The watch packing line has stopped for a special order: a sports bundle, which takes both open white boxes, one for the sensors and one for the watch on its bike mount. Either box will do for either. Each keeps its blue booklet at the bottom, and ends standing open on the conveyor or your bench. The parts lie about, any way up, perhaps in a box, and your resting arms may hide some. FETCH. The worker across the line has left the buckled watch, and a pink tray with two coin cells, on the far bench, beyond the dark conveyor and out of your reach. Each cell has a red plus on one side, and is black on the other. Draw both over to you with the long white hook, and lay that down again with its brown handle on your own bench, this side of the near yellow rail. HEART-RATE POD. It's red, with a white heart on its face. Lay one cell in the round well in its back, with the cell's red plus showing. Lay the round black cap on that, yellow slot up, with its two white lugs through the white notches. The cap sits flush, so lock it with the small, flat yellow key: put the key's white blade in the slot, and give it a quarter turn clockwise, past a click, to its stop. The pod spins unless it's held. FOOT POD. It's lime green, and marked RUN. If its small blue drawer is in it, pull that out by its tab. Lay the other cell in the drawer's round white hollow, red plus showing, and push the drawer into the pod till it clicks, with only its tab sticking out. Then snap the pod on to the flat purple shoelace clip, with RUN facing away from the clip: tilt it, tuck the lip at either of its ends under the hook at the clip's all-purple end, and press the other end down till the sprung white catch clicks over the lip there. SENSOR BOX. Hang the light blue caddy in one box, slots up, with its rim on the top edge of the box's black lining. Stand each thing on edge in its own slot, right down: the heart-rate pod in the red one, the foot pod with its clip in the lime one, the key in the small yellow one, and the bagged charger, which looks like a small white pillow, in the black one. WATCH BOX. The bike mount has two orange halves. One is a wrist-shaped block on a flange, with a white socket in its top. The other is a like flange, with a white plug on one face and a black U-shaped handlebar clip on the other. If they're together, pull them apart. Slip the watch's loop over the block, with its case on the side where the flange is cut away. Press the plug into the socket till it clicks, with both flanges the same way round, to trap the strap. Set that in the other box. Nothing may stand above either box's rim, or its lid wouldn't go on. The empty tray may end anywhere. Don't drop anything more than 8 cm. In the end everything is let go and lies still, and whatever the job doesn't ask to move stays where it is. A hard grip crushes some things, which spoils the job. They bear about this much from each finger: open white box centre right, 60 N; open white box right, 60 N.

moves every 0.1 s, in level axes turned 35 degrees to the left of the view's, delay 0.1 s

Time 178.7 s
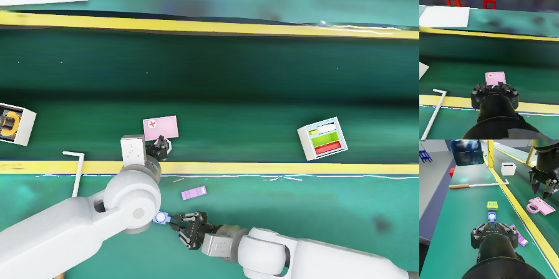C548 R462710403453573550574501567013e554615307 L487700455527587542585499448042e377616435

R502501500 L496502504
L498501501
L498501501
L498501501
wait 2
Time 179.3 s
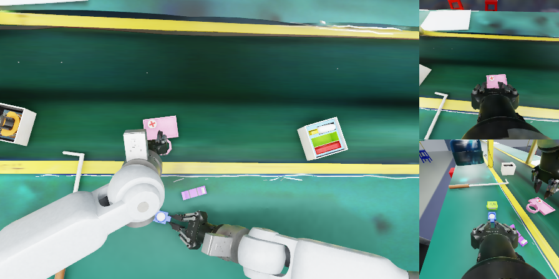C548 R463710403454573550574501567013e554615307 L487701457525587543586501449042e379616435

hold
hold
L505511508500500500488
L510522517500500500488
L508525515500500500492
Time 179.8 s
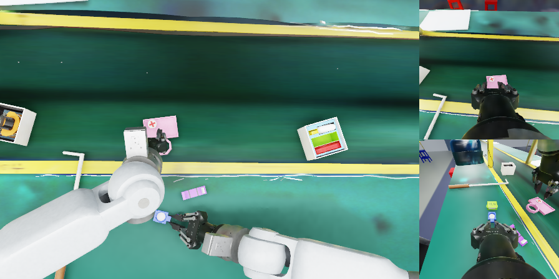C548 R463710403454573550574501567013e554615307 L489703459525587543586501448036e380617435

L503524511
L502515504
L501507501
L502501500500500500469
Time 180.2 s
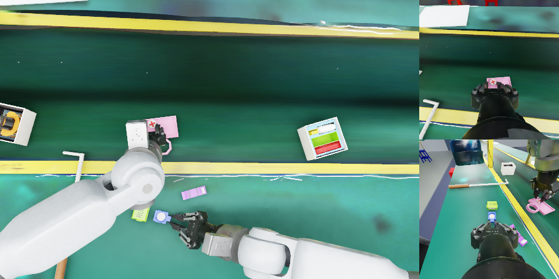C548 R463710403454573550574501567013e554615307 L490711463525587543586501449031e383619434

L502501499500500500469
L502500498500500500478
L502500498500500500478
L501500499500500500478
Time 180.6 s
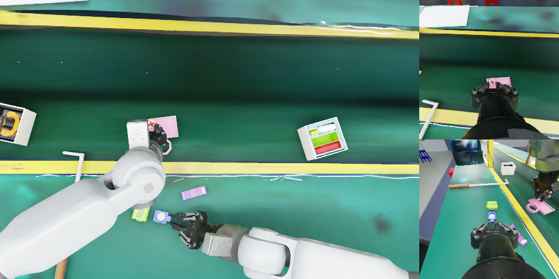C548 R463710403454573550574501567013e554615307 L491711463525587543586501449023e383619434

L495483491500505500490
L489465483500509500490
L483461469501517499490e459484503
L479468454500524498490e451483499
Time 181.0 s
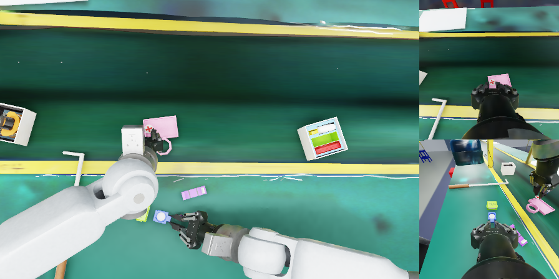C548 R463710403454573550574501567013e554615307 L486703459528587541581502441023e376615435

L471486444499527499490
L470494442500528500490
L467500440499528501490
L467499441499528500490
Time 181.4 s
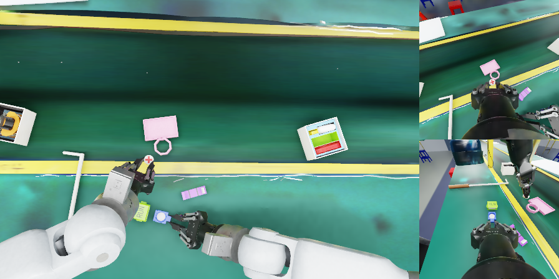C548 R463710403454573550574501567013e554615307 L475698439542586528552502415023e356607433

L466502443499527500490
L466505442499527501490e470475491
L468516447499526501490e479481493
L470524452500524500490
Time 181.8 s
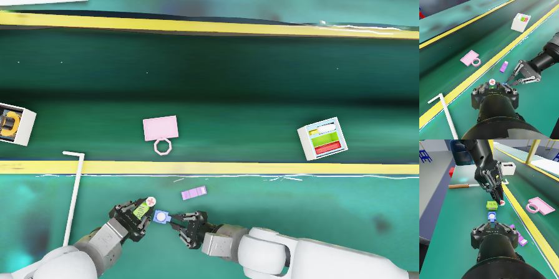C548 R463710403454573550574501567013e554615307 L461700416549587509514502401023e342599429

L482517473499512500490
L493506489498503501490
L502498500
L502498502
